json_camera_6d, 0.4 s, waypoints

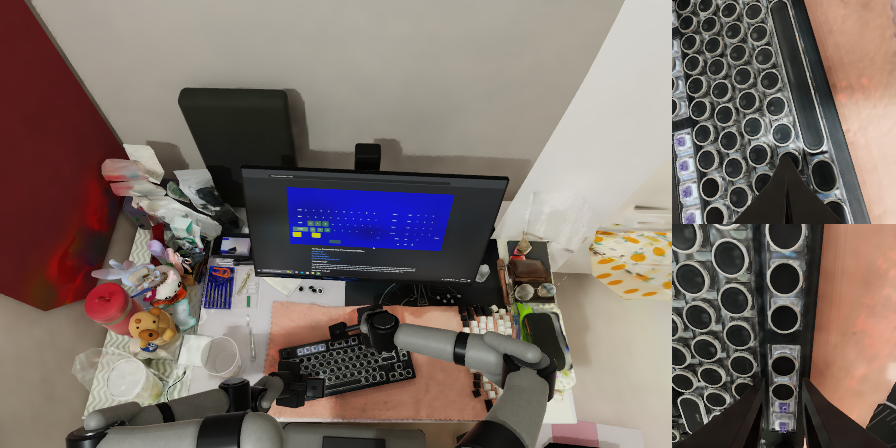R 94 291 1204, 1 49 87, -20 -85 48, 24. L -61 392 1150, 60 21 77, -4 97 -23, 0. Camera 1241, -2 -49 -87
{"right": {"position": [0.094, 0.291, 1.204], "rotation": [-0.980, 0.180, -0.086, -0.199, -0.853, 0.482], "gripper": 0.024}, "left": {"position": [-0.061, 0.392, 1.150], "rotation": [0.798, -0.110, -0.592, -0.038, 0.972, -0.231], "gripper": 0.000}}

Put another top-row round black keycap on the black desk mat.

{"right": {"position": [0.093, 0.292, 1.206], "rotation": [-0.980, 0.179, -0.086, -0.199, -0.854, 0.481], "gripper": 0.009}, "left": {"position": [-0.062, 0.397, 1.153], "rotation": [0.803, -0.114, -0.585, -0.040, 0.969, -0.244], "gripper": 0.000}}
